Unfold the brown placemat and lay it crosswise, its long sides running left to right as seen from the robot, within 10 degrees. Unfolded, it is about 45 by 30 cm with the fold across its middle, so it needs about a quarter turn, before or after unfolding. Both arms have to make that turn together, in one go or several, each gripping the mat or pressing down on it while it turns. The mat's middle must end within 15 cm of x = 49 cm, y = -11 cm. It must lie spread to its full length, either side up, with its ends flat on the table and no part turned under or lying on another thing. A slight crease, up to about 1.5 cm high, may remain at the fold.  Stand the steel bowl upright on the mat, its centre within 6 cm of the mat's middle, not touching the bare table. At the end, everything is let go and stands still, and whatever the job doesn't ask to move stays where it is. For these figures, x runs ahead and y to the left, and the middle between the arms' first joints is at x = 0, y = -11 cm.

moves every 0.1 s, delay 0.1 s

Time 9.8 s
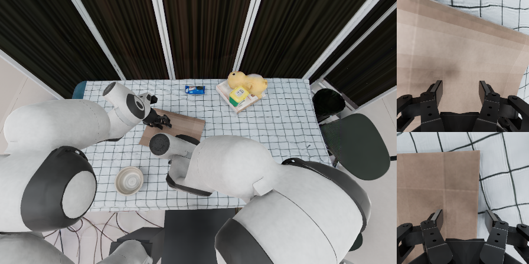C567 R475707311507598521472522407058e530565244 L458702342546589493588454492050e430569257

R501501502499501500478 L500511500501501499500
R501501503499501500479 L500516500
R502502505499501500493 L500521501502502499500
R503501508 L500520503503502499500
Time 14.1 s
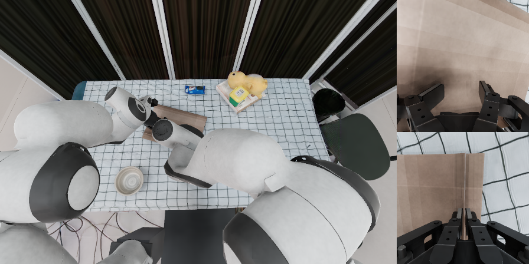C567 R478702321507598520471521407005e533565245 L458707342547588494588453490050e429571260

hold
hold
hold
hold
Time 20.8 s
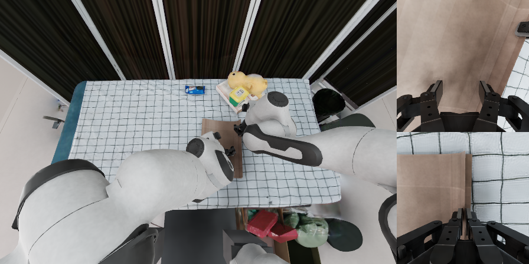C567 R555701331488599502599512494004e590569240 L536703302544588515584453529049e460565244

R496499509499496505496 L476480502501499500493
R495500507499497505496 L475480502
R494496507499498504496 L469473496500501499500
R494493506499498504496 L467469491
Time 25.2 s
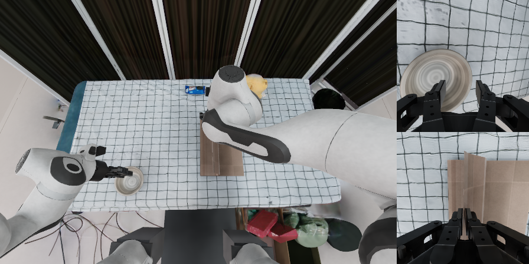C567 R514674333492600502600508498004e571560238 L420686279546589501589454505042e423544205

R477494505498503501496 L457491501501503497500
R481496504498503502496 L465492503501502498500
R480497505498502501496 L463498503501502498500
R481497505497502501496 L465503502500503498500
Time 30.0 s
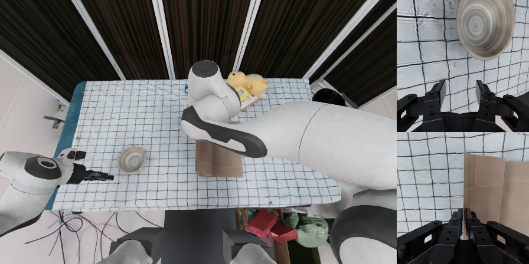C567 R495672333493600501600507495004e564562244 L400691278548588499588452496042e417546217

R451509508 L495497537
R452515510499499497496 L495500538
R454520513499499497496 L495504539497499499500
R458523515499499497496 L495507537497499499500
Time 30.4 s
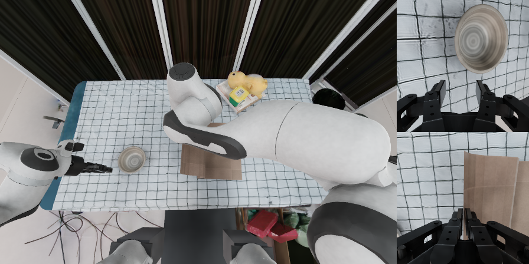C567 R479672332494600501600506495004e556565249 L399687288548588501588452495042e417547220

R458528515499499497496 L495509538496499499500
R458532515499499497496 L496511539496499499500
R460533514500499496496 L497511538496499499500
R461537514500500496496e468538528 L500516531497499499500
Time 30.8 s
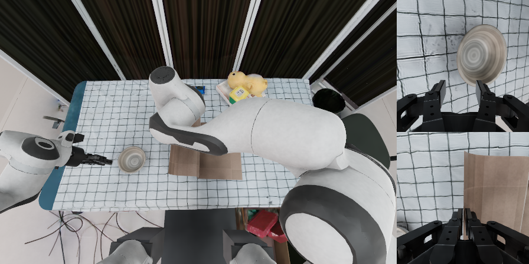C567 R467678332495600500600505495004e549572254 L398687297548588500588452495042e416549225

R463541514500500496496 L504521524497499499500
R466541514500500496496 L506524517497499499500
R470546513500499496496 L508527513497499499500
R474551513500499495496 L508529511
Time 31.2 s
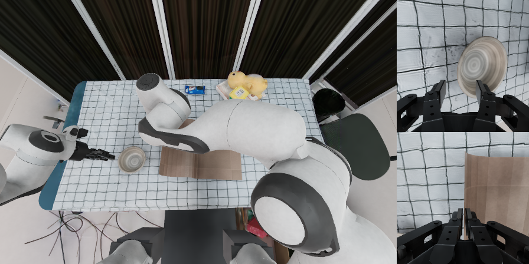C567 R458686333496600500600504495004e543578259 L400690299549587499587451496042e416550230

R478552513500499495496 L507530511
R483553513501500495496 L509534510
R487553512501500495496 L510537509
R491541512501500496496 L509535508
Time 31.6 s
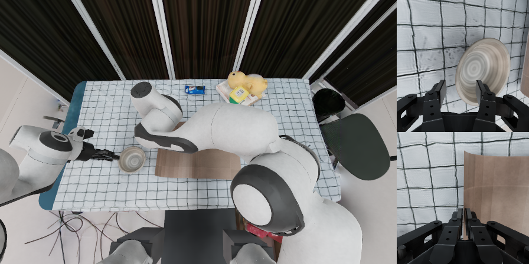C567 R452699333498600498600502495004e537587263 L404696300549587499587451498042e416553234

R493529512502499497496 L508532507
R496519512502499497496 L504524506
R498513511503499497496 L502518507
R498512510503499497540 L500514507500501501460
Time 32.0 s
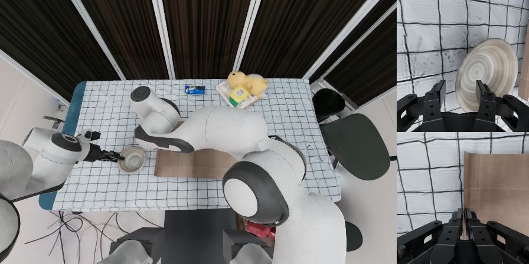C567 R451702334498600498600502495005e535590265 L406701300549587498587451498042e416554237

R498513509502499496540 L499512508501501501460
R496512508502499496540 L499511508501501501461
R494510508502499496540 L499511508500501501476
R494506508502499496540 L500511508500501500490
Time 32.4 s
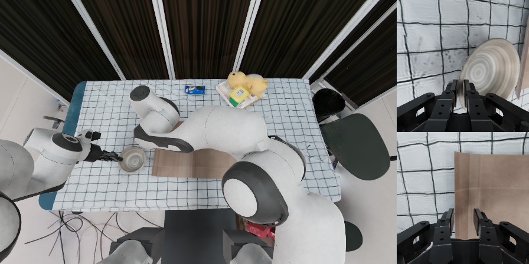C567 R450701334498600499600502495040e535590265 L405701300549587498587451497008e416554238

R495501508502499496535 L499512507500500500491
R500490505501499496523 L499511506500500500491
R504479502501499496510 L498511504500500501491
R515470498501499496500 L498510503
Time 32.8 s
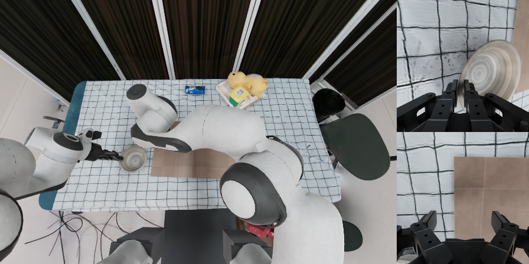C567 R448698335498600499600502495075e535589264 L406701301549587499587451497008e416555238

R525465495501500497500 L498510502
R534464492500500497500 L498510502
R545473488499500497500e524461480 L498510502
R552482485499499497500e525462479 L498510502
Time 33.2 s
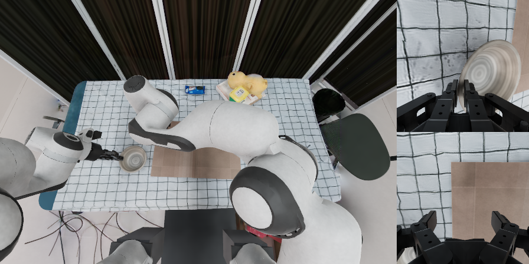C567 R454685335499600501600502493075e539581260 L406701301549587499587451497008e416555238

R555490485499497497500 L498510502
R542497487499496498500 L498510502
R541501488499496498500 L498510502
R540502488499496499500 L498510502
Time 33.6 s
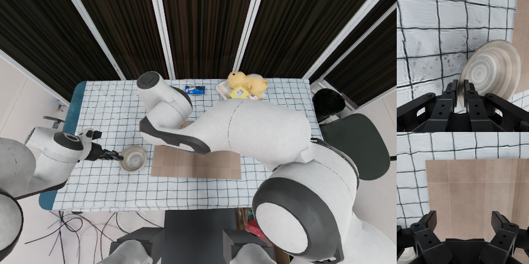C567 R469682332501600500600499492075e547572255 L406701301549587499587451497008e416555238

R544503489499496500500 L498510502
R535502491500496500500 L498510502
R539501491500496500500 L497505502
R540500490500496500500 L497499502
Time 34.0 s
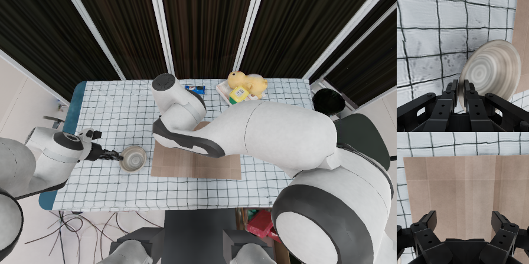C567 R479682331501600500600499492075e552568251 L406701301549587499587451497008e416555238

R544499489500496500500 L497494502
R535499491500496500500 L497493502
R537498491500496500500 L497485501
R538498491500496500500 L498477500
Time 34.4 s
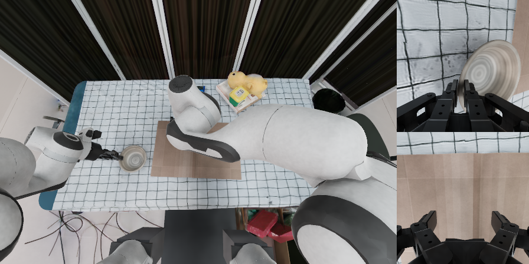C567 R491682329501600500600499492075e556563247 L406701302549587499587451497008e416555238

R543498491500496500500 L498468499
R534498493500496500500 L499469497
R536498493500496499500e504486480 L500465495
R537497492500496500500e502485479 L500464492
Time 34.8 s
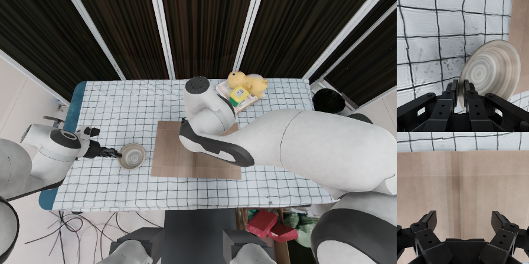C567 R503681327501600500600499492075e560560242 L405696304548588501588452496008e416553235

R541497491500496500500 L499464490497500499491
R534497494501496499500 L499470489497500500491
R537497494501496499500 L499477488496500500491
R538497494501496499500 L500483487496500500491
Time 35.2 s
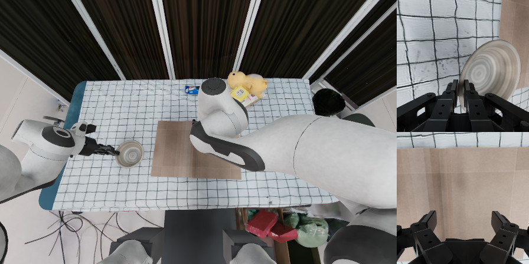C567 R515681325501600499600499492075e561556236 L405690305549587501587451495008e417551232

R542497493501495500500 L500488487496500500491
R533497494501496500500 L500489487496500500491
R534493494501496500500 L499490487496500500491
R535490493501496500500 L499490487496500500491
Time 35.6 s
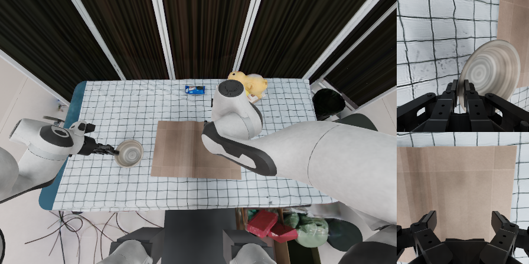C567 R526680323501600500600499491075e562553231 L405689304549587500587451496008e417551231

R539487493501495500500 L499490489497500501491
R531489495501495499500 L500491492
R531484495501495499500 L502494495
R530480495501495499500 L503498497
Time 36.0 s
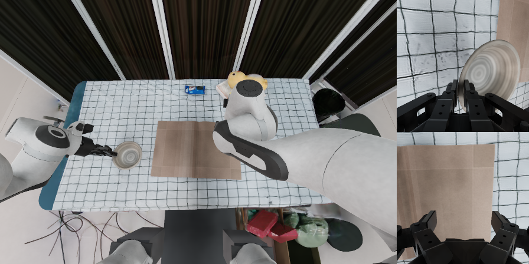C567 R537678322501600500600499491075e562551226 L405687302548588498587452497008e417550229

R533475494500495500500 L502501498
R527479495500495499500 L501503499
R527475494500495498500 L499503501
R523473493500495498500 L498503502
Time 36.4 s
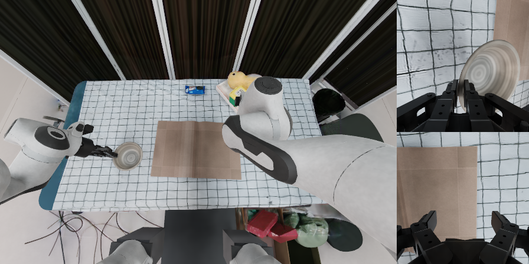C567 R546672321500600501600500491075e559548220 L406686301549587498587451497008e418549227

R521472493499495499500 L497502503
R520473494499495498500 L497502503
R515478495499495498500 L498502503
R511482496500495499500 L498502503
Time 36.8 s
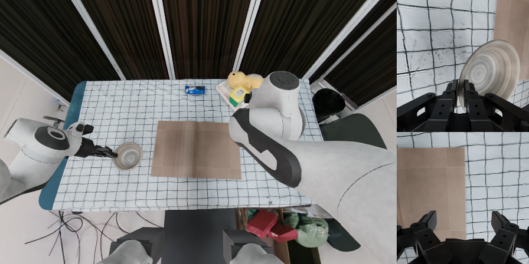C567 R553665319501600501600499492075e554546214 L406686301549587498587451497008e418549227

R508485497499495500500 L498502503
R508487497499495500500 L498502503
R507488497499495500500 L499502502
R507488498499496500500 L499502502
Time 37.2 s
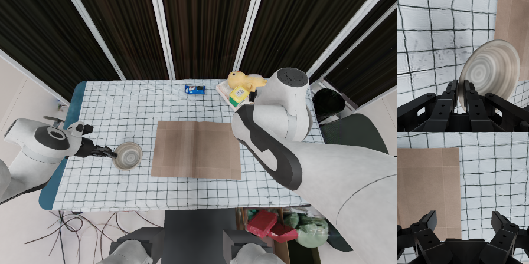C567 R556662318501600501600499492075e551545212 L405686301548588498588452497008e418549227

R506488498499496500500 L499502502
R506487499499495500500 L500502502
R505488499499495500500 L500502502
R503490500499495500500 L500501502
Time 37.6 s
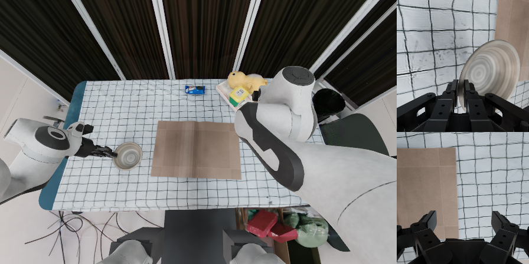C567 R558660318502600501600498491075e550545210 L405687301548588498588452497008e418549227

R501492500499495501500 L500501501
R499493501499495501500
R498494501499495501500
R498494501499495501500
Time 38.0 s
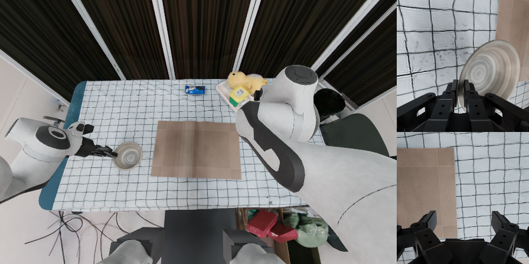C567 R558659318502600501600498492075e549545210 L405687302548588498588452497008e418549228

R498494501499495501500
R499494501499496501500
R499495502
R499497502
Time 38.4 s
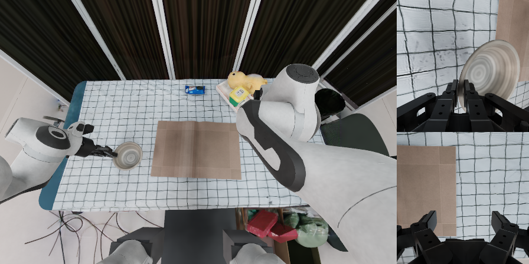C567 R558658318501600500600499495075e549545210 L405687302548588498588452497008e418550228

R498499501
R498501500
R498502500
R498502500
